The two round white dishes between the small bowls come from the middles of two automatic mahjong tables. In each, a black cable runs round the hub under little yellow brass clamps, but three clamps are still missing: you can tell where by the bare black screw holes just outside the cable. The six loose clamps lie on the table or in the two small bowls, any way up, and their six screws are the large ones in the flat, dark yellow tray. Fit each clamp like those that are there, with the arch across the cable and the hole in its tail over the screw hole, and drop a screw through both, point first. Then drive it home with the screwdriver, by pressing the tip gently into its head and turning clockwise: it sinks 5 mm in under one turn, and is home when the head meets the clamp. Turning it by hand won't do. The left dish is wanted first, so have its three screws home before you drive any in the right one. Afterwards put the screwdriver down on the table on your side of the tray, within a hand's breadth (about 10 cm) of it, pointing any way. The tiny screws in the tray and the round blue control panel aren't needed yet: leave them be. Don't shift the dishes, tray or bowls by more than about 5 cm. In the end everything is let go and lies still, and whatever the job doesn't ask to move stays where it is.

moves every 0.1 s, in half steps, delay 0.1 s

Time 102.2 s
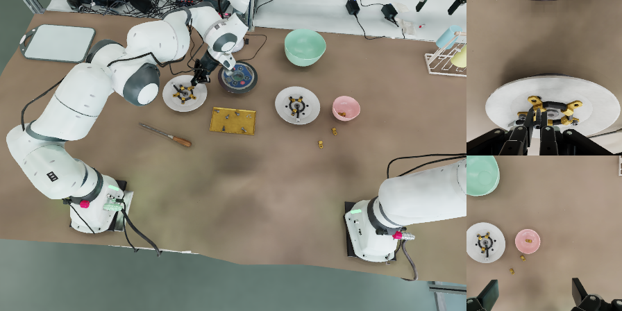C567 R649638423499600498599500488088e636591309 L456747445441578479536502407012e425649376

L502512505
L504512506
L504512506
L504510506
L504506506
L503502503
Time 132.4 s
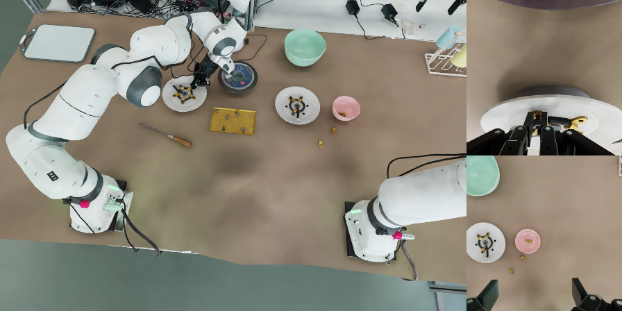C567 R649638423499600498599500488088e636591309 L455753445440577478538503407012e425653377

L501496498500500500510
L502494501
L505484504
L505478504
L505460504
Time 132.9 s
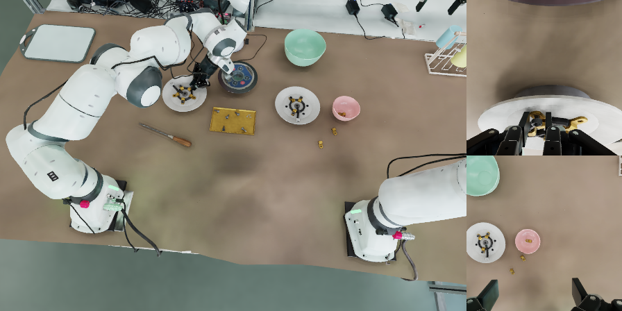C567 R649638423499600498599500488088e636591309 L455753445440577477538502407022e425653377

L505444504
L503446503
L502454501
L500466500
L499478497
L499482497
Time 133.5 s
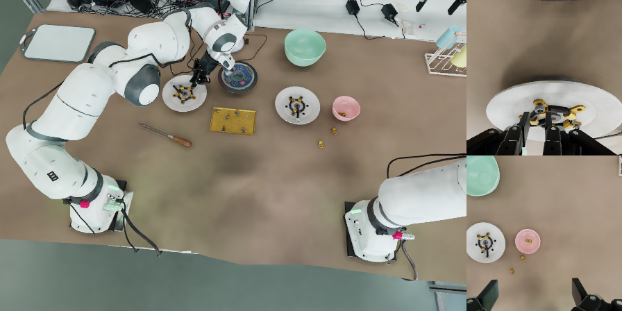C567 R649638423499600498599500488088e636591309 L455748446441577478538503408022e425651377

L497482497
L499484497
L498486499
L498490499
L498496499
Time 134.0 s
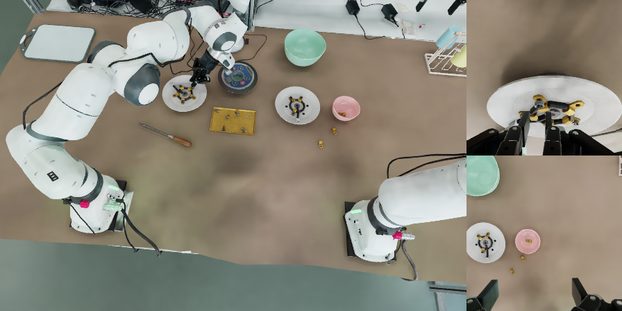C567 R649638423499600498599500488088e636591309 L455746445440577478539503408022e425650377

hold
hold
hold
hold
hold
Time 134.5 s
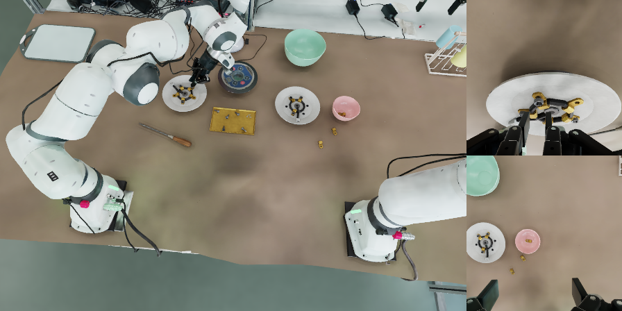C567 R649638423499600498599500488088e636591309 L455746445440577477538503408022e425649376

hold
hold
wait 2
L513490494495506485500
L523478485487512472500
L537470469482516459500
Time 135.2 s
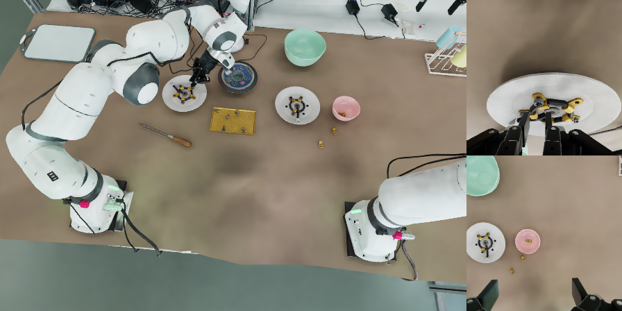C567 R649638423499600498599500488088e636591309 L456746445441578478536501407022e424648376

L543462454477518453500
L547464443478518451500
L551468434479518449500
L558478426481518450500
L562486423481520450500
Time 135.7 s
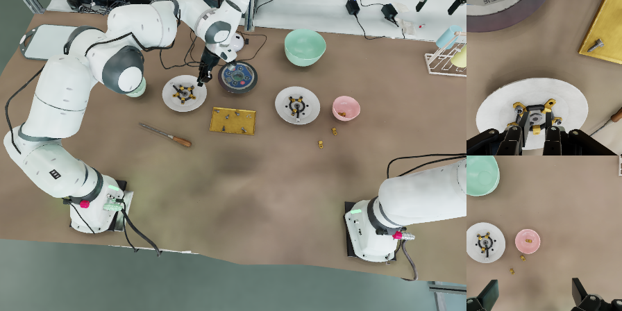C567 R649638423499600498599500488088e636591309 L466740439461589475520481404022e417634374

L567492421483520450500
L568494423484520451500
L550496442490512464500
L549498444492512465500
L556498442491514462500
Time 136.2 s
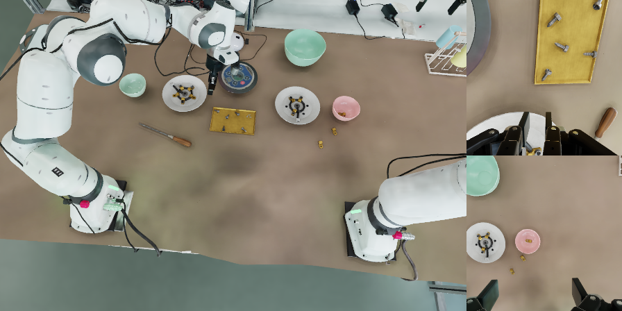C567 R649638423499600498599500488088e636591309 L478738426482594471499470405022e411623371

L549498450491510467500
L552500447492510465500
L559502446493512461500
L552502454494510466500
L553504450495512464500
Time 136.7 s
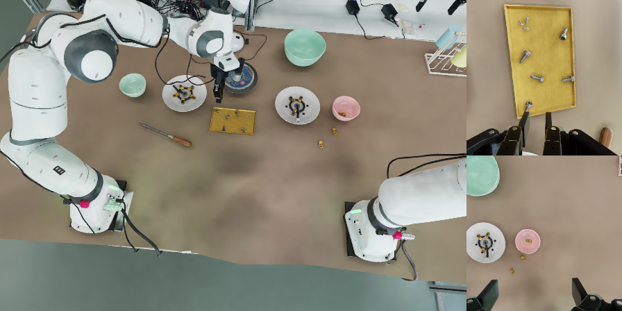C567 R649638423499600498599500488088e636591309 L489740416498595468482468407022e408619370

L559506447496512460500
L549502457496510464500
L549508455497510463500
L555510450497512458500
L544506463498508467500
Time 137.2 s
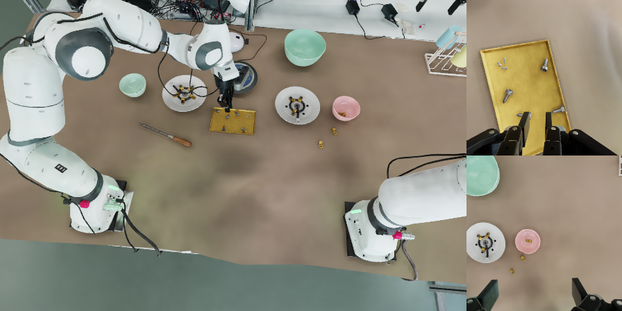C567 R649638423499600498599500488088e636591309 L499743406515593465464472411022e406618370

L547512462498510465500
L550518464500510461500
L546514475498506465500
L543524478498506465500
L541526483498506467500
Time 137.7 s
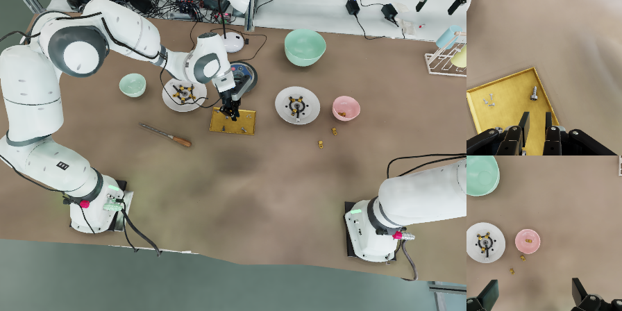C567 R649638423499600498599500488088e636591309 L506746398529589464450482415022e404618371

L544528487498506467500
L538522491495502473500
L536520495497500475500
L532516499497498475500
L532514501497498475500
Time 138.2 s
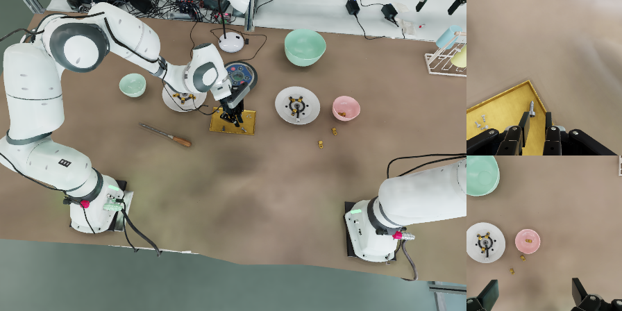C567 R649638423499600498599500488088e636591309 L510751394539584462441491419022e402622376

L527512502496498477500
L527512502497496480500
L526512504497496480500
L527510502496496481500
L524504505496494483500
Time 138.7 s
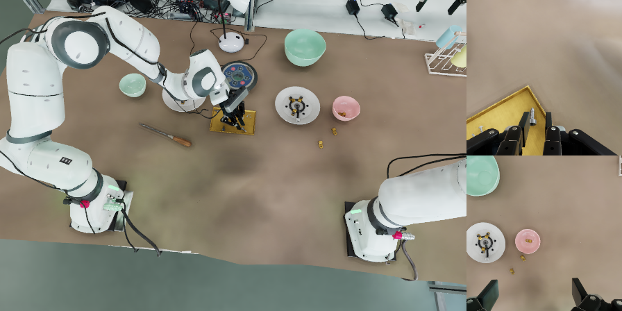C567 R649638423499600498599500488088e636591309 L512754392545580461437498422022e400626380

L522500509494492487500
L519496512495492490500
L519494512495492492500
L519492512494490493500
L519492512494490493500
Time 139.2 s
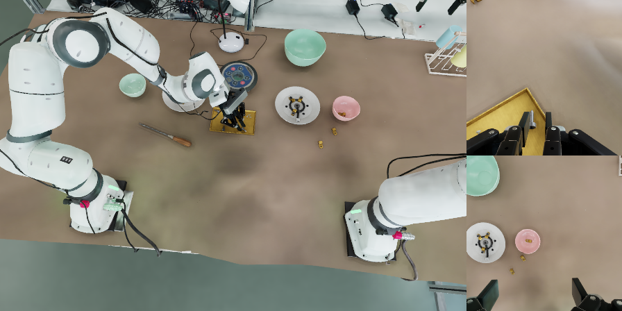C567 R649638423499600498599500488088e636591309 L513755392547579461437500423022e399628382

L515494510496492494500
L512498509496494494500
L509502505
L507502503
L506502502
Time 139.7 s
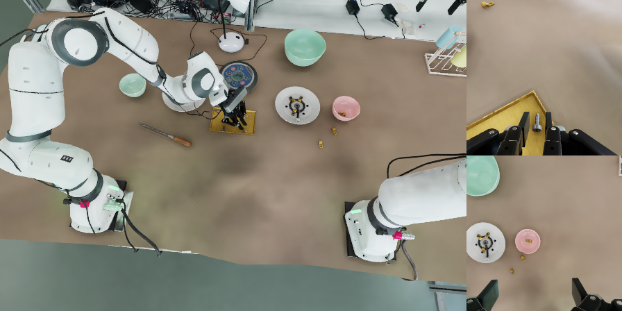C567 R649638423499600498599500488088e636591309 L514754393551577461440500420022e398629383

L504500500
hold
hold
hold
hold
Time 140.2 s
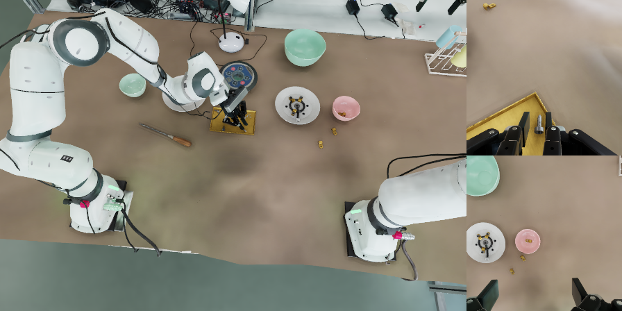C567 R649638423499600498599500488088e636591309 L515754393552576461440500420022e398630384

hold
L498506499501500503509
L496512499501500503509
L496514499501500503508
L496520500
L496524500501498503500
L496526500
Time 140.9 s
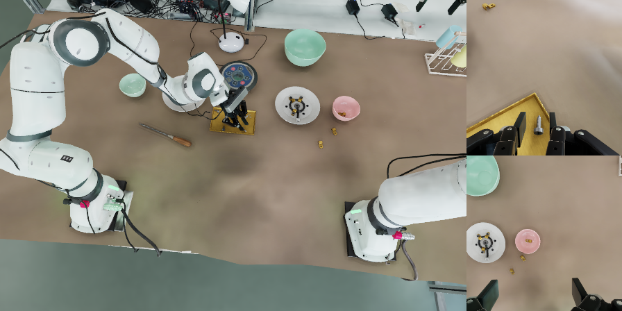C567 R649638423499600498599500488088e636591309 L515755393552576461440500420031e398630384

L496522500
L496518500
L495512502
L495510502
L495508502
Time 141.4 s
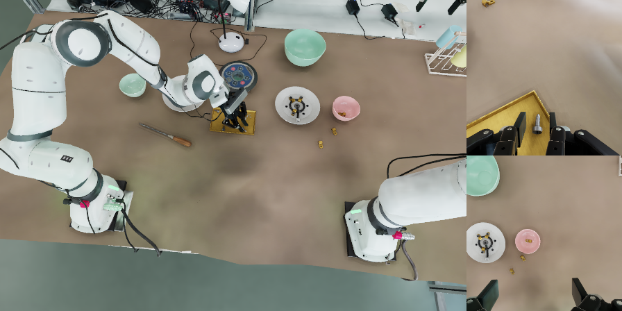C567 R649638423499600498599500488088e636591309 L515757393552576461441499419031e398631385

L497506503
hold
hold
hold
hold
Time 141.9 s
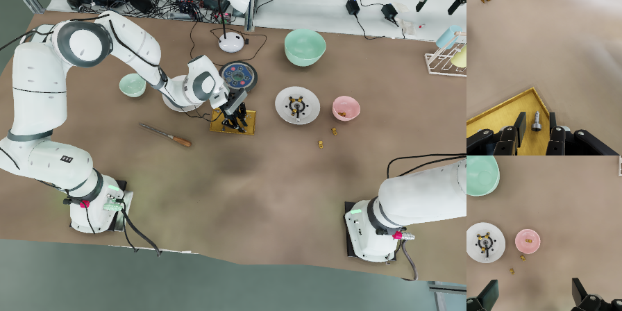C567 R649638423499600498599500488088e636591309 L515758393552577462441499419031e399632385

hold
L500502500
L498506499
L499510497
L501512498
L501514498
L503514499
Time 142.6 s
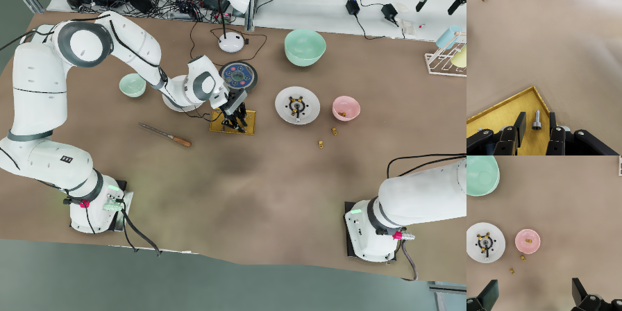C567 R649638423499600498599500488088e636591309 L514758393551577462441499419031e399632385

L503512499
L504510500
L504508501
L504508500
L504508500
L504506500
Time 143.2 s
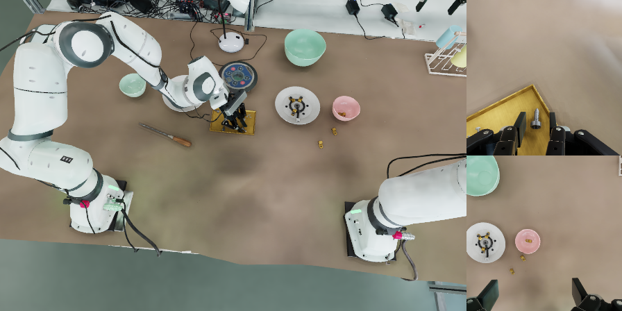C567 R649638423499600498599500488088e636591309 L514759393551577462441499419031e399632385

L503504499
L501502496
L500502496
L500500496
L500500496
L500500496
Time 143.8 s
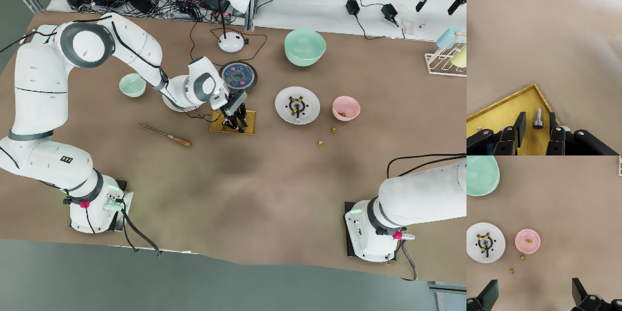C567 R649638423499600498599500488088e636591309 L515760393552577462441500419031e399633385

L500500496
L500500496
L500500496
L500500496
L500502496500498500470
L500502496500498500470
L500502496500498500470
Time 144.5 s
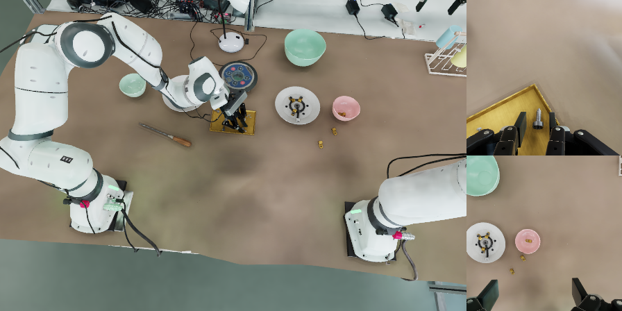C567 R649638423499600498599500488088e636591309 L515760393552577462441500420022e399633385

L496498500500498500486
L495498502500498500488
L495498502500498500488
L495498502500498500488
L495498502
L494498504
L494498504
L494498504
L494498504
L494498504
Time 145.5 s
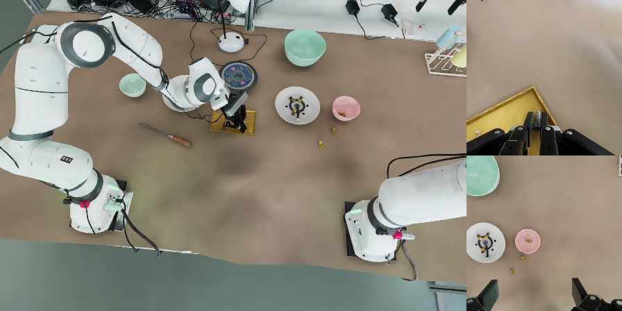C567 R649638423499600498599500488088e636591309 L515760392552576462441500420012e399633385

L495498502
L495498502
hold
hold
hold
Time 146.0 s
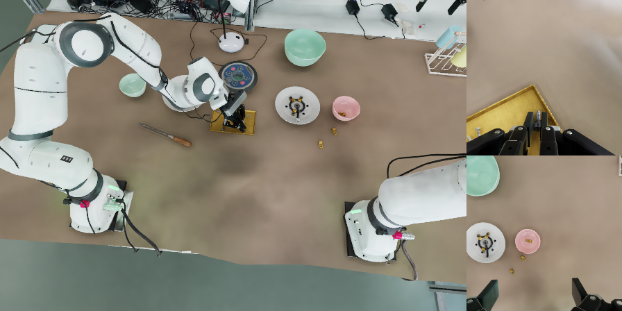C567 R649638423499600498599500488088e636591309 L515760393552576462441500419012e399632385

hold
L500484500
L500470500
L483440511508498514490
L466412521513498528490
L443400532520498542490
L425396540528498551490
L414406546531498554490
L409416547529496552490
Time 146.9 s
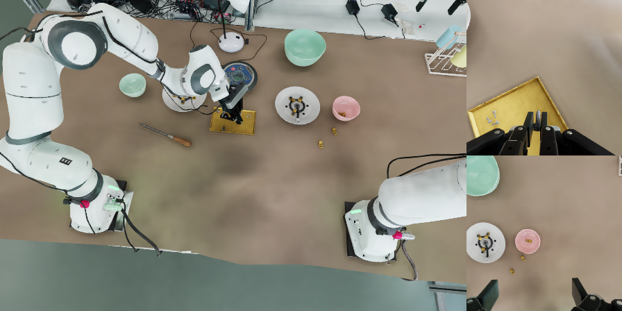C567 R649638423499600498599500488088e636591309 L509750398540586469443497418012e400621376

L428440537521496540490
L427454539520496538490
L423464544521496540490
L436472538517496534490
L435468541521496536490
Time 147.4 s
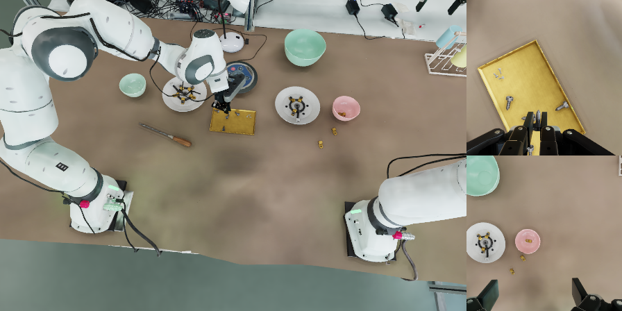C567 R649638423499600498599500488088e636591309 L495742405518597482445494416012e402610363

L430462548524496539490
L443462542519496533490
L441460548521494534490
L434462554524494537490
L445466548522494532490
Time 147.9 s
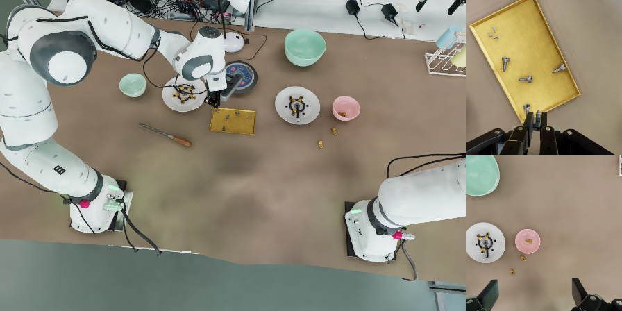C567 R649638423499600498599500488088e636591309 L483741412499600492448493415012e403608359

L442468551523494535490
L436470557527494540490
L426476564532492546490
L431480563532492544490
L454482553526494533490
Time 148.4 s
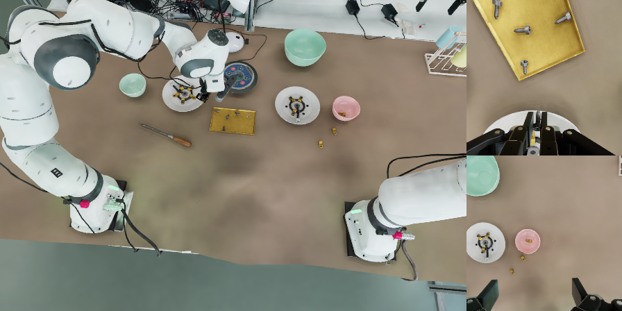C567 R649638423499600498599500488088e636591309 L470740419477597506451493413012e405608357

L464490548525494531490
L471496549523494530490
L473498548523494530490
L483496545520494525490
L489496541521496523490
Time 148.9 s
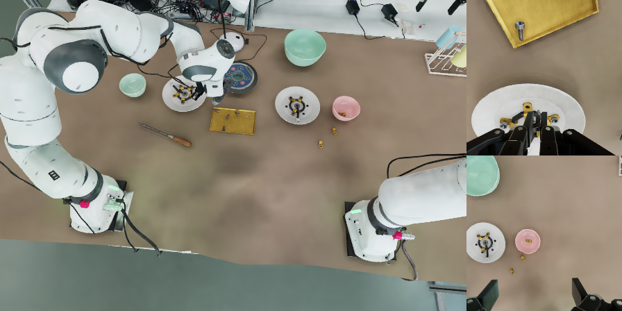C567 R649638423499600498599500488088e636591309 L461742424461591515454495412012e408610357

L491494540519496522490
L492492538520496520490
L495490536520496520490
L496490537520496520490
L496488537520496520490
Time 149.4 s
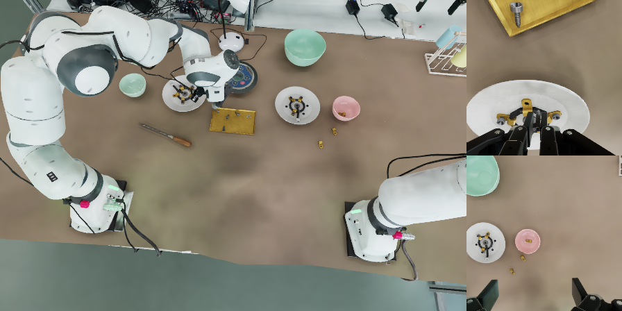C567 R649638423499600498599500488088e636591309 L458745426452585521455496411012e412613358

L499486536518496515490
L504482534515496512490
L505478532514498509490
L505472532514498509490
L506472530512498507490
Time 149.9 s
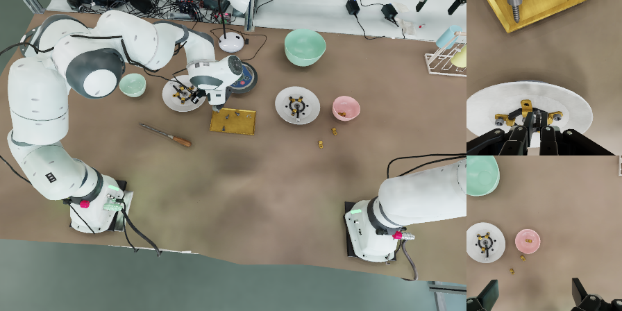C567 R649638423499600498599500488088e636591309 L457747427448582523456496411012e415615358

L506472528512498507490
L509478523510498506490
L506488513507498505490
L504498506
L499504504
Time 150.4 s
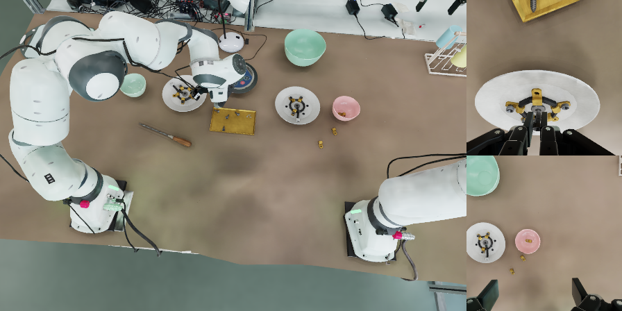C567 R649638423499600498599500488088e636591309 L458743430445579527456500410012e417616358

L497504503
L496502500
hold
hold
hold
